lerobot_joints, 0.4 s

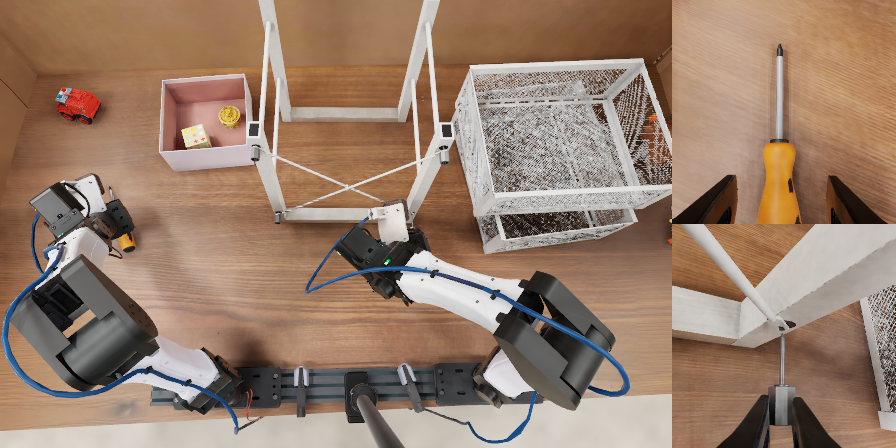R joints 49 96 48 -33 49 34, 285 -116 73, 64 -41 -65, -2 -85 52, 13. L joints 40 103 56 -8 9 13, 342 507 55, 53 24 -81, 42 -91 0, 44. Camera 19 47 893, 33 -1 -94, -2 -100 0
{"right_j1.pos": 49.3, "right_j2.pos": 96.1, "right_j3.pos": 48.3, "right_j4.pos": -32.6, "right_j5.pos": 48.6, "right_j6.pos": 33.9, "right_grip.pos": 13, "left_j1.pos": 40.3, "left_j2.pos": 102.7, "left_j3.pos": 56.0, "left_j4.pos": -8.2, "left_j5.pos": 9.0, "left_j6.pos": 13.5, "left_grip.pos": 46}

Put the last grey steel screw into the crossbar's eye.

{"right_j1.pos": 49.1, "right_j2.pos": 95.9, "right_j3.pos": 48.0, "right_j4.pos": -31.6, "right_j5.pos": 48.6, "right_j6.pos": 33.4, "right_grip.pos": 0, "left_j1.pos": 40.3, "left_j2.pos": 102.7, "left_j3.pos": 56.0, "left_j4.pos": -8.2, "left_j5.pos": 9.0, "left_j6.pos": 13.5, "left_grip.pos": 47}
